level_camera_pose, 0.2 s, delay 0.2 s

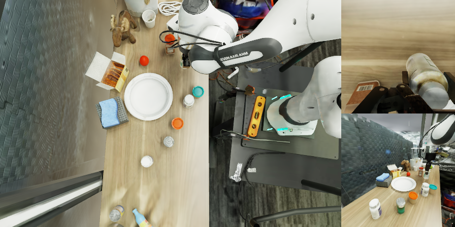R 56 835 378, -1 100 -1, -4 -1 -100, 43. Camera 932, -1 99 17, 100 1 0
R514709344499600499496499400043

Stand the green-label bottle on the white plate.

R514709344499600499496499400003
